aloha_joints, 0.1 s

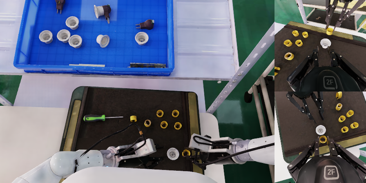R joints 80 -48 -69 42 -72 -66 0, 420 -205 101, 10 49 -86, 98 -20 0, 24. L joints -58 73 60 -51 75 35 -8, 421 -115 74, 28 -76 -59, -93 -36 2, 33. Camera 222 -29 1033, 43 3 -90, 7 -100 0
[-1.017, 1.277, 1.045, -0.886, 1.306, 0.604, -0.136, 0.35, 1.397, -0.846, -1.211, 0.739, -1.250, -1.156, -0.007, 0.25]

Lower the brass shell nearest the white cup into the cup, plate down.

[-1.106, 1.164, 1.165, -1.143, 1.443, 0.551, -0.464, 0.34, 1.397, -0.846, -1.211, 0.739, -1.250, -1.156, -0.007, 0.12]
